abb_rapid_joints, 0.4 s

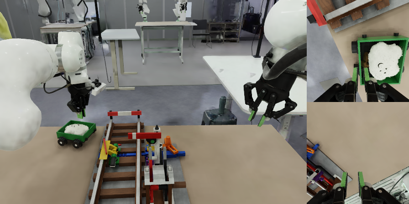R joints 6 -26 1 -133 11 114 46, 443 -316 240, 11 18 -98, -65 -73 -21, 19. L joints -34 48 42 -62 -30 102 111, 744 288 91, -1 0 -100, -97 25 1, 11. Camera -108 -34 557, 90 1 -43, 1 -100 -1
T_ROB_R: MoveAbsJ [5.6,-25.7,0.7,-132.8,10.9,114.3,45.5], vmax, fine, tool0;
T_ROB_R: g_MoveTo 19.4;
T_ROB_L: MoveAbsJ [-33.6,48.0,42.0,-62.3,-30.4,102.1,110.8], vmax, fine, tool0;
T_ROB_L: g_MoveTo 10.6;

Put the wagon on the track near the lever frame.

T_ROB_R: g_MoveTo 18.7;
T_ROB_L: MoveAbsJ [-33.8,48.8,41.2,-64.7,-30.7,105.4,111.2], vmax, fine, tool0;
T_ROB_L: g_MoveTo 11.1;
